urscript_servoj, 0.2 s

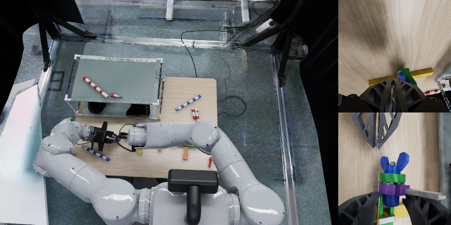R joints -18 -113 -32 -58 77 43 -7, 350 258 58, 27 28 -92, 96 -3 28, 35. L joints 13 -30 51 -59 135 51 39, 330 334 55, 7 -71 -70, 98 -6 16, 0. Camera -23 53 1304, 38 2 -92, 5 -100 0
servoj([-0.3207, -1.9678, -0.5513, -1.0112, 1.3485, 0.7494, -0.1260]) # right
rq_move(142) # right
servoj([0.2209, -0.5155, 0.8943, -1.0288, 2.3498, 0.8850, 0.6751]) # left
rq_move(255) # left

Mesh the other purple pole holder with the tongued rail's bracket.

servoj([-0.3207, -1.9667, -0.5513, -1.0144, 1.3486, 0.7493, -0.1265]) # right
rq_move(138) # right
servoj([0.2072, -0.5005, 0.8949, -1.0305, 2.3444, 0.8905, 0.6990]) # left
